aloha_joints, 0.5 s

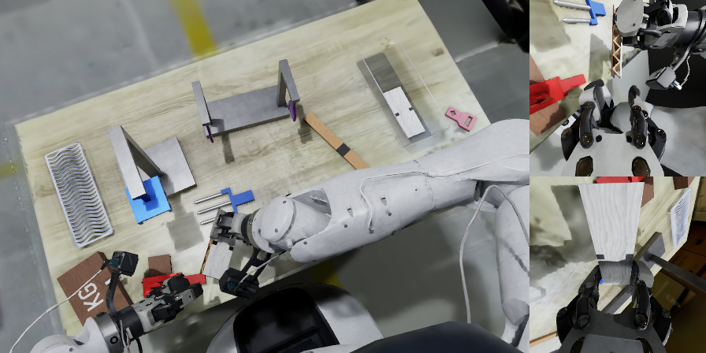R joints -12 -54 -12 -114 -80 -33 39, 350 13 93, 29 45 -84, 56 64 53, 52. L joints 100 -53 -83 -113 1 -12 -65, 270 117 120, 13 -88 -47, -29 -48 83, 41. Camera 219 -15 908, 24 -11 -96, -40 -91 0
[1.739, -0.932, -1.452, -1.967, 0.011, -0.205, -1.131, 0.34, -0.210, -0.935, -0.217, -1.989, -1.402, -0.584, 0.674, 0.43]

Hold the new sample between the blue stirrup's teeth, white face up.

[1.738, -0.923, -1.446, -1.967, 0.008, -0.205, -1.125, 0.34, -0.229, -0.957, -0.203, -1.989, -1.447, -0.585, 0.657, 0.09]
